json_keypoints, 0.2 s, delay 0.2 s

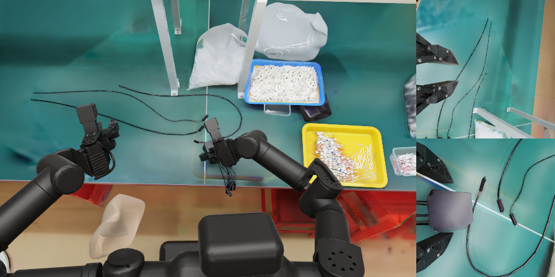R 465 17 27, 30 15 -94, 44 -90 0, 97. L 458 388 300, 68 16 -72, 24 -97 1, 35. Camera 63 59 1277, 34 -1 -94, 2 -100 1
{"right": {"points": [429.0, -1.3, 140.2, 439.9, 69.4, 27.5, 490.9, -35.9, 27.1]}, "left": {"points": [376.9, 368.8, 386.8, 464.5, 361.0, 300.6, 451.4, 414.9, 300.3]}}

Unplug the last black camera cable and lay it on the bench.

{"right": {"points": [427.4, -2.4, 163.5, 436.6, 72.8, 50.7, 491.2, -42.5, 50.4]}, "left": {"points": [376.7, 368.9, 386.6, 464.5, 360.7, 300.5, 451.3, 415.3, 300.2]}}
